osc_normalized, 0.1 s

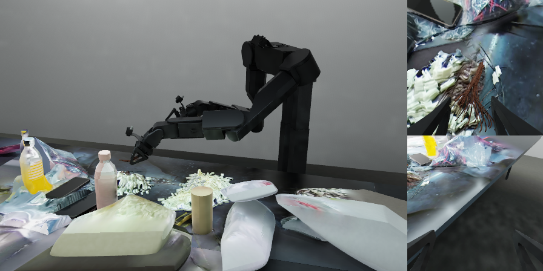R 437 -236 126, 92 -2 -39, -1 -100 2, 99. L 685 52 85, 64 -20 -74, -29 -96 0, 49. Camera 1005 1739 811, -33 -88 -34, -94 35 0

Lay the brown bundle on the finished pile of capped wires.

[0.000, 0.000, 0.000, 0.000, 0.000, 0.000, -0.99, 0.043, 0.067, -0.021, 0.003, 0.003, 0.057, 0.12]
